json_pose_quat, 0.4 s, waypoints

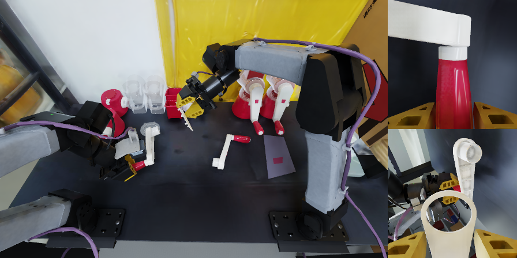R 288 44 173, -41 79 -45, -5 -51 -86, 36. L 140 199 62, 2 -48 -88, -93 -32 15, 26. Camera -82 9 553, 61 1 -79, 1 -100 0
{"right": {"position": [0.288, 0.044, 0.173], "rotation": [0.486, -0.848, -0.084, 0.194], "gripper": 0.036}, "left": {"position": [0.140, 0.199, 0.062], "rotation": [0.196, 0.800, -0.547, 0.148], "gripper": 0.026}}

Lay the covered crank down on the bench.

{"right": {"position": [0.281, 0.061, 0.174], "rotation": [0.497, -0.844, -0.096, 0.175], "gripper": 0.029}, "left": {"position": [0.146, 0.190, 0.091], "rotation": [0.282, 0.699, -0.619, 0.220], "gripper": 0.000}}
